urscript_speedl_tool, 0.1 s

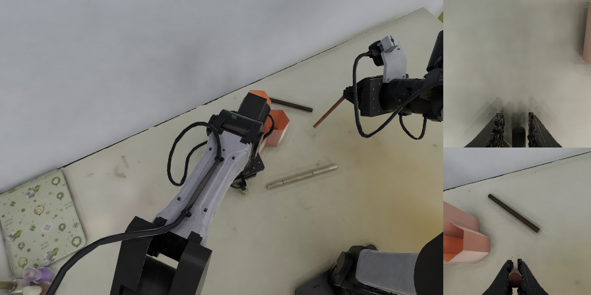R 260 532 362, -45 72 53, 89 29 35, 6. L 34 686 241, 4 100 6, 93 -6 35, 21. Camera 700, 0 91 41, 100 0 0

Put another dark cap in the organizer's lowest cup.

speedl(in_tool([0.000, 0.000, 0.000, 0.00, 0.00, 0.00]), a=5) # right
rq_move(255) # right
speedl(in_tool([-0.030, -0.002, -0.002, 0.00, 0.00, 0.00]), a=5) # left
rq_move(197) # left
